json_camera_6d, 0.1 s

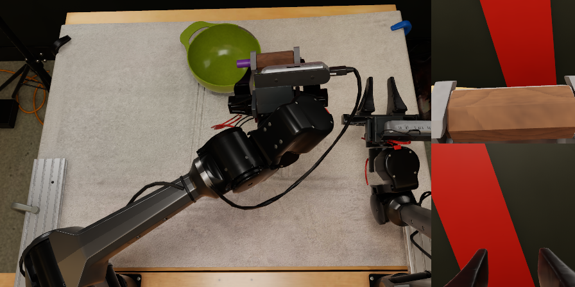R 319 -116 812, 1 -100 9, 100 1 -8, 33. L 97 -116 668, 9 -76 65, 98 -6 -20, 74. Camera 968, -7 -37 -93
{"right": {"position": [0.319, -0.116, 0.812], "rotation": [-0.074, -0.089, -0.993, 0.997, 0.007, -0.075], "gripper": 0.033}, "left": {"position": [0.097, -0.116, 0.668], "rotation": [-0.187, -0.649, -0.738, 0.979, -0.058, -0.197], "gripper": 0.074}}

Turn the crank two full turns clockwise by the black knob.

{"right": {"position": [0.320, -0.111, 0.821], "rotation": [-0.073, -0.116, -0.991, 0.997, 0.007, -0.075], "gripper": 0.033}, "left": {"position": [0.086, -0.115, 0.691], "rotation": [-0.244, -0.667, -0.704, 0.967, -0.113, -0.227], "gripper": 0.033}}
